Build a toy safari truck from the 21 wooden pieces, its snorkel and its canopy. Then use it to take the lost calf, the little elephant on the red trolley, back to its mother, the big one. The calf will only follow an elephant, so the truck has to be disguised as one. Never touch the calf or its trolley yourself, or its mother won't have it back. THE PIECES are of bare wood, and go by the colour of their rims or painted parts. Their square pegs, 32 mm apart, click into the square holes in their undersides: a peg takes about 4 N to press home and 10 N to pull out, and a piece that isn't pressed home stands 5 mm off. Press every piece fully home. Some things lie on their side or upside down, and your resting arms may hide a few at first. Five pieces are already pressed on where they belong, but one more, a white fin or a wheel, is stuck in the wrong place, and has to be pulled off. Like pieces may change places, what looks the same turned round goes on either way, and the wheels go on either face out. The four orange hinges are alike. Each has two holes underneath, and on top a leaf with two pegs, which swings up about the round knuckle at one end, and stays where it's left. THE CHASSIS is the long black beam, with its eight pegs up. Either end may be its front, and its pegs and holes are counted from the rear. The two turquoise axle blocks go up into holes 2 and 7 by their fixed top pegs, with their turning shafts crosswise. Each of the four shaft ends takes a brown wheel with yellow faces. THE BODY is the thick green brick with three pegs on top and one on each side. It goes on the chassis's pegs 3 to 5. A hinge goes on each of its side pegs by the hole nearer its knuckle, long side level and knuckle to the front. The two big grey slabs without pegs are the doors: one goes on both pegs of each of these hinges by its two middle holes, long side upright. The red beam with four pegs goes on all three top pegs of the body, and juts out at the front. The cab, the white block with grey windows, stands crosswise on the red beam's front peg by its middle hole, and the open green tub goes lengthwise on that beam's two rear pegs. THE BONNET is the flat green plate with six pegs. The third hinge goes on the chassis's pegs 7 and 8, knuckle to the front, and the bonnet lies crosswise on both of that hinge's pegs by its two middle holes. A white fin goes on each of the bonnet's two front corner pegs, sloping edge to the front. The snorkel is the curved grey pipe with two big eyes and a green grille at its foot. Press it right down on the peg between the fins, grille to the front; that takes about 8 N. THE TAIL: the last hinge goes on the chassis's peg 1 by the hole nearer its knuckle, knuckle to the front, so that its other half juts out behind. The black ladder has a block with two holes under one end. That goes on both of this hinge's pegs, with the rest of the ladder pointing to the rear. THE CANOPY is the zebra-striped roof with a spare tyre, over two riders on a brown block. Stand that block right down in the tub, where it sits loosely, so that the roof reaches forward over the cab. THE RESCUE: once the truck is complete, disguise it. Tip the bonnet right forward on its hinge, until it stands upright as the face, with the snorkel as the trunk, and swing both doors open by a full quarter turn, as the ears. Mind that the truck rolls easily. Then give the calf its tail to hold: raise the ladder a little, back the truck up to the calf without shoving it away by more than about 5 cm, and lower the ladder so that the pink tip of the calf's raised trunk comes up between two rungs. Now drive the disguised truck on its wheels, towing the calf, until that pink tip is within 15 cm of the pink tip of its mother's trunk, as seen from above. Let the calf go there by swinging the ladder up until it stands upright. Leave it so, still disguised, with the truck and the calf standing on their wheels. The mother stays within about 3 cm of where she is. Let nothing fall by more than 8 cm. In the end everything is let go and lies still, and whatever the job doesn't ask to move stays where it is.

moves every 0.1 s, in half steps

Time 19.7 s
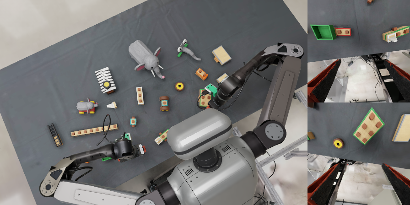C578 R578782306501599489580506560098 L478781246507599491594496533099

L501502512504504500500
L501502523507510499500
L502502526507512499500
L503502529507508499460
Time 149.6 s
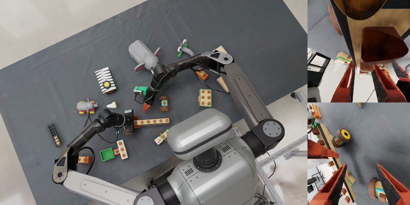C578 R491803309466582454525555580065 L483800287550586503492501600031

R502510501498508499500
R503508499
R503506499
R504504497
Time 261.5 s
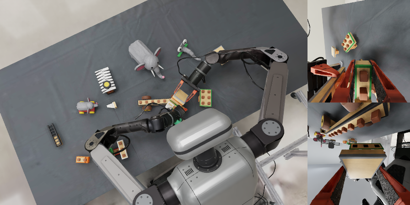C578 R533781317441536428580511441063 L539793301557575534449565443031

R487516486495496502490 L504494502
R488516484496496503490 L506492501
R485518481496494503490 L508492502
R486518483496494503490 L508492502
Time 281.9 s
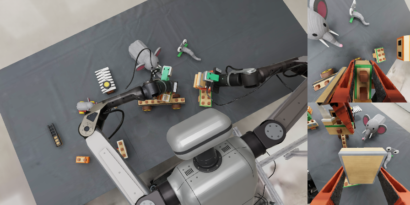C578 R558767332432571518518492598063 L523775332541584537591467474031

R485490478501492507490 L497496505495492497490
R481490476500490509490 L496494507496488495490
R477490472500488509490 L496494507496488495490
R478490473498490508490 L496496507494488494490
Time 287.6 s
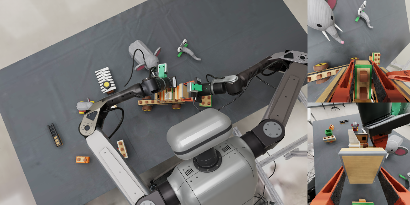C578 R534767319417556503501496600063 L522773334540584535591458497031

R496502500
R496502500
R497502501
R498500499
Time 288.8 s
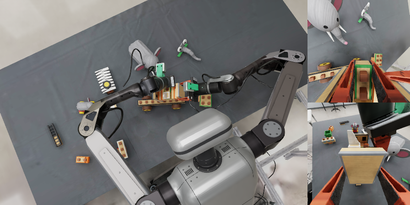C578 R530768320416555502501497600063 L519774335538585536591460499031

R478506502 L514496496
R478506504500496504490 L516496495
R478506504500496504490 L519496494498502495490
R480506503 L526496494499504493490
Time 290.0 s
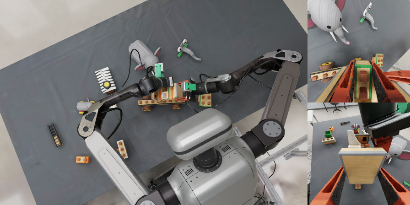C578 R528769320416554501499497600063 L517775335537586536592460500031

R507498495499502497490 L528492495501504494490
R508498498 L525492495501504494490
R507498499 L522492496501504494490
R505498498 L520494497500504496490
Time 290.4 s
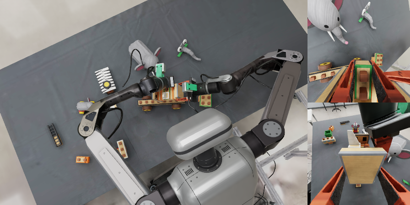C578 R529769320416555501499497600063 L519774334538585536591460499031

R505498498 L520494497
R505498498501502498490 L517494498
R507498499 L517494498
R507498499 L514494499
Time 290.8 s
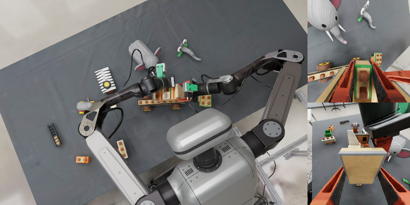C578 R530769319417555502500497600063 L520774334539585535591459499031

R507498499 L512494499
R507498499 L512494499
R508498498501502498490 L510494498
R508498498 L507496499
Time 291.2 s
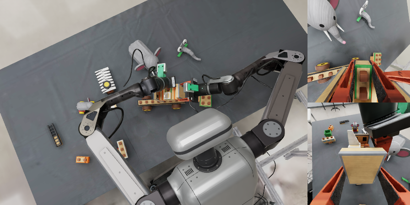C578 R531769319417556503501497600063 L521774334540585535591458498031

R507498499 L504496500
R504500500
hold
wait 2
R503500499499500497516 L501500498504510505490
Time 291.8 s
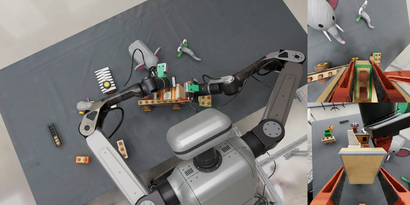C578 R531768319417556503501497600064 L521774334540585535591458496031

R503500499499500497516 L499502497508522511490
R512492499500500500512 L497504494509524514490
R519484499 L488510493506522514490
R524480502 L484512491505520516490
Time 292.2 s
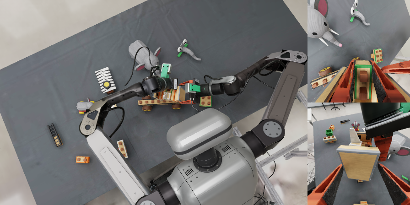C578 R533767318417556502501498600078 L523773333541585533591464479031

R528480508503504499500 L484512491504516514490
R528480511504506497500 L485512494502514513490
R529480504 L486512492502512510490
R529480504501504498500 L485512494502512510490
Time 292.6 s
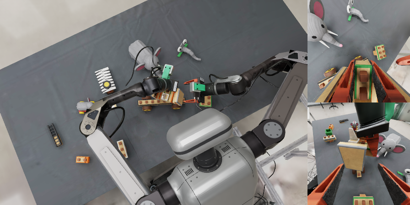C578 R538764319418558504503497600078 L523774332540586531590470468031

R530480507 L485512494503512511490
R520486504501504498500 L486510497501506507490
R519490510500508496500 L487512495501506507490
R522494514499512493500 L486512492502512510490
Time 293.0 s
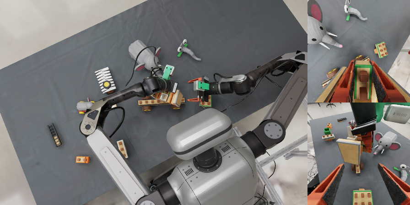C578 R542763320420560508507496600078 L522774331540587530588473461031

R525494518499514493500 L486514492503514511490
R526494519498514490500 L487514491503514511490
R524494515498512492500 L487514491502512510490
R521496520499510493500 L484514491502512510490
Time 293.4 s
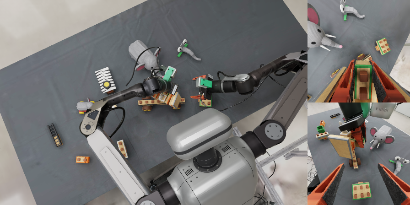C578 R547762323425565513515497599078 L522775330539588529585478452031

R522502523496512491500 L484514491502514510490
R523502526495514488500 L485516490502514510490
R522502527497514489500 L485516490502514510490
R515500524498510492500 L485514490500510509490
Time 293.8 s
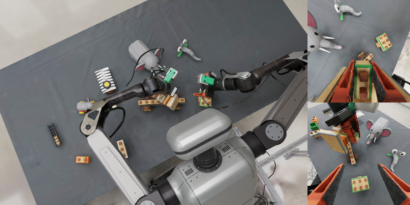C578 R551763326431570516521499598078 L522776329539588527580482443031

R515502524494512490500 L485516490502514510490
R515504526491512486500 L483516489502518513490
R516504529492512485500 L484518487502520513490
R508502523495510488500 L485516490502514510490
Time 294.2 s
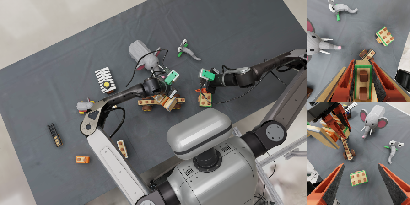C578 R555765331439577517530502595078 L521777327537590524574487434031

R501498512498504495500 L487520486502520510490
R496496503 L485524481502530513490
L483526477501534514490
L482528479504534514490
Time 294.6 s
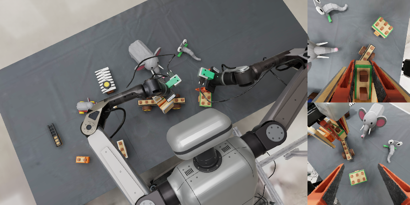C578 R555765332441579518531502595078 L521780324537591519557494418031

L483528482502534513490
L482530479502536513490
L481532481501532512490
L482532483500530509490
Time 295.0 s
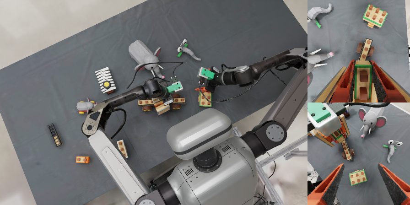C578 R555765332441579518531502595078 L521784320536592512534499406031

L483528489500520509490
L484526491498516508490
L485526490499518506490
L484526491499518506490
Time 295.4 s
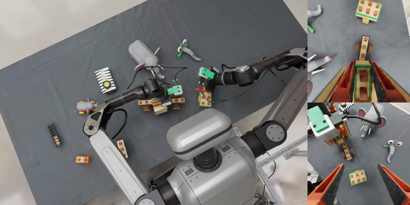C578 R555765332441579518532502595078 L521787318536593508521500402031

L484526491499516506490
L483520493499510506490
L487520495497506505490
L487520495497506505490
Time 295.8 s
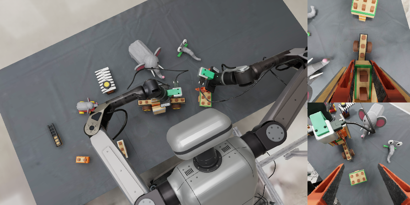C578 R555765332441579518532502595078 L520789318536593506514500401031

L487522495497506505490
L487520495497506505490
L487520495497506505490
L487518495497506505490
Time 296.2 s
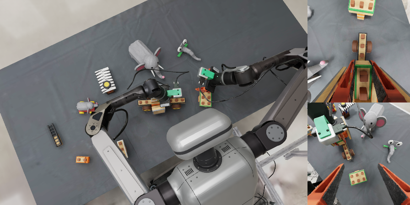C578 R555765332441579518532502595078 L520792317536593503510500400031

L487518495497504505490
L486518497499504506490
L487516495499504506490
L487514495497504505490
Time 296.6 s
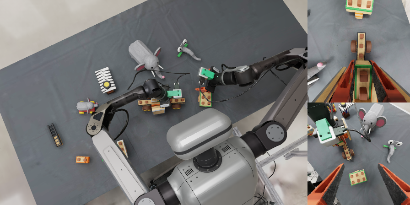C578 R555765332441579518532502595078 L520793317536593502507499400031

L486514497497502505490
L486516497
L487516495
L487516495
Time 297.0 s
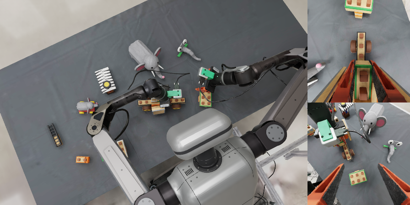C578 R555765332441579518532502595078 L520794317536593501507499400031

L486514497
L486516497
L486516497
L486516497
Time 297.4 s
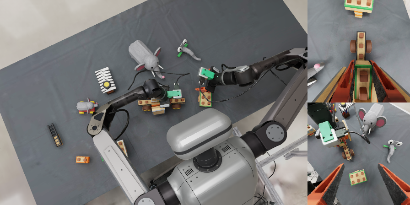C578 R555765332441579518532502595078 L520795317536593501507499400031

L486514497
L485514499
L484512496
L486512497
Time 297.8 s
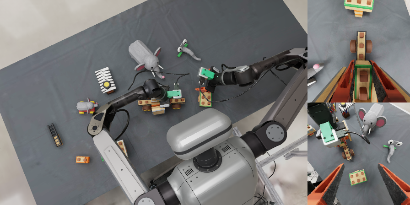C578 R555765332441579518532502595078 L520796317536593501507499400031

L486510497
L486510497
L486510497
L486510497
L486510497
L490508497
L492504498
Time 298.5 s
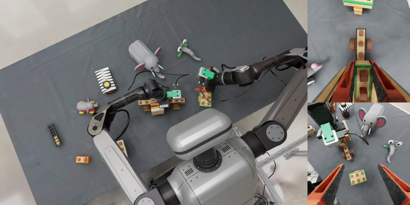C578 R555765332441579518532502595078 L519797317535594501506498400031

L494502499
L496502500
L496502500
L496502500
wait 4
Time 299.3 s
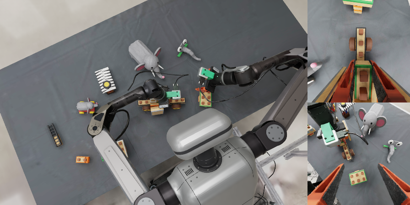C578 R555765332441579518532502595078 L519797316534594501506498400031

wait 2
L499502502
L497504501502500501490
L497504501
L497504501
L497502501501500503490
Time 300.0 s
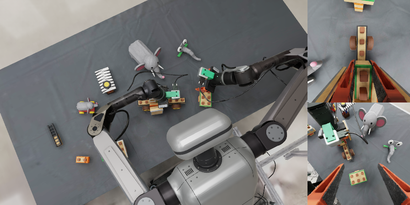C578 R555765332441579518532502595078 L518798317533594501507499400031

L499502502
L500502500
L502504501
L503506499
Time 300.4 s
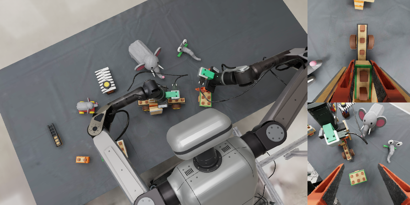C578 R555765332441579518532502595078 L517799317532595502507500400031

L503506499
L503504499
L500504500502500501490
hold
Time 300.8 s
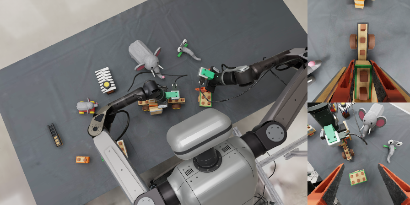C578 R555765332441579518532502595078 L517800317532595502507500400031

hold
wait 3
L503498499
L505498498
L505498498
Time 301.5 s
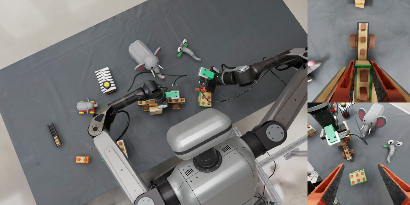C578 R555765332441579518532502595078 L517800317532595502507500400031

L505498498
L505498498
L505498498
L504498500
L504498500
hold
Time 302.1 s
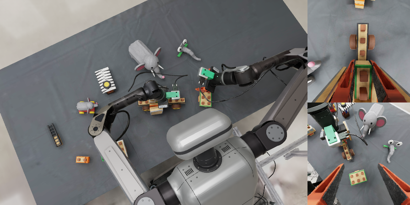C578 R555765332441579518532502595078 L518800317532595502507500400031

hold
hold
L503498499
L504496500
L504496500
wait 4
L498502499
L498504499
L496504498
L496506498
L498508499
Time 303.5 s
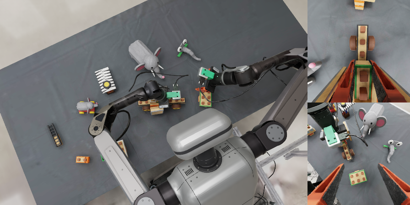C578 R555765332441579518532502595078 L518800317532595503507500400031

L498510499
L498508499
L496508500
L496508500
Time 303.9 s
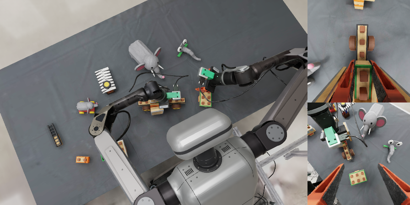C578 R555765332441579518532502595078 L519800317532595503507500400031

L497508501
L497506501
L497504501
L496504500
L497504501
L497504501
L497504501
L497504501
L497504501
L497504501
L497502501
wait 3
L500496500
L500492500
L501488498
L500482500
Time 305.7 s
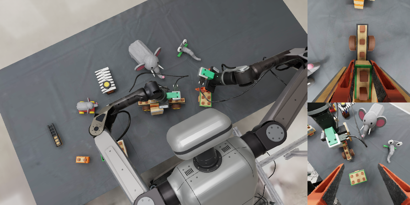C578 R555765332441579518532502595078 L518800317532595503506501400031

L497484501
L495492502
L496498500
hold
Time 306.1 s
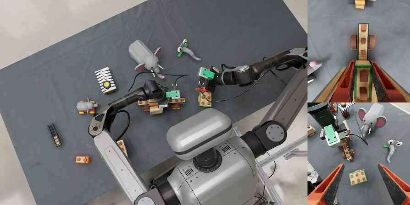C578 R555765332441579518532502595078 L517800318531595503507501400031

L501498498
L502500496
L502502496
L501502498
L503502499
L503502499
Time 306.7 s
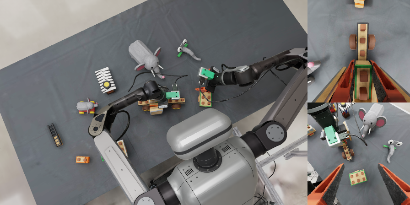C578 R555765332441579518532502595078 L518801317532595502507500400031

L503502499
L501502498
L500502500
L500504500
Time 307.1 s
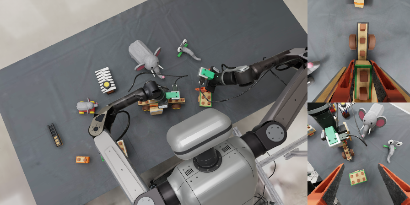C578 R555765332441579518532502595078 L518801317532595502507500400031

hold
hold
L503496499
L503496499
L502496501
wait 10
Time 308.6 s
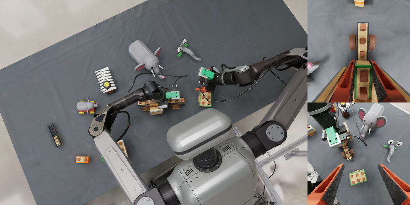C578 R555765332441579518532502595078 L517802317532595502507500400031

L499504497
L499510497
L496516495
L497520494498498499490
L495520493
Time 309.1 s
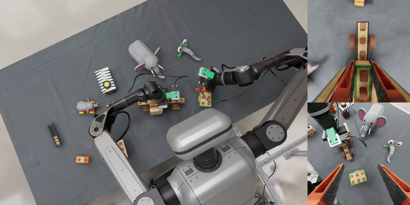C578 R555765332441579518532502595078 L517802317532595503507501400031

L493522492496498500490
L493524492
L492528489495498502490
L491532488495496502490
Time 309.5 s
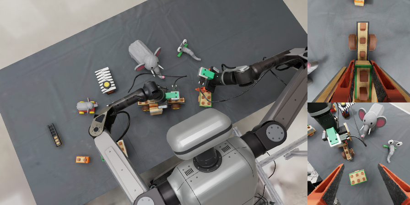C578 R555765332441579518532502595078 L517803317532595502507500400031

L491534486493496501490
L493532487494496499490
L494530486494496499490
L496530486494496499490
L500518491498498499490
L505508496500500500490
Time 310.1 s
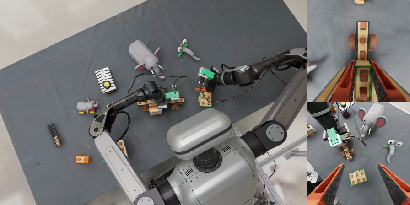C578 R555765332441579518532502595078 L517803317532595502507500400031

L506498501503502499490
L506502501
L504506500
L503508499
L503508499
L503506499
L503506499
L503508499
L503508499
L503506499
L504506500
L503508499
L503508499
L503506499
L503510499
L502516496
L498522495498500499490
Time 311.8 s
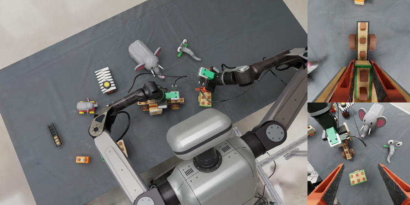C578 R555765332441579518532502595078 L517802317531595503507501400031

L498526492496498498490
L496530491
L497532489496496500490
L495536488494496499490
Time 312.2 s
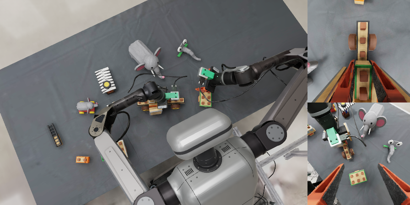C578 R555765332441579518532502595078 L517803317532595502506500400031

L494538486494496499490
L494536486494496499490
L494532486493496501490
L494530486493496501490
L494530486494496499490
L494530486496496500490
L494532486493496501490
L494534486493496501490
L494534486493496501490
L494534486493496501490
L498524490497498501490
L503512495500500500490
L507504499503502499490
L505506498
L503508499
L502508501
L502508501
L501508498
L501508498
L502508501
L502508501
L503508499
L501508498
L500508500
L500508500
L502508501
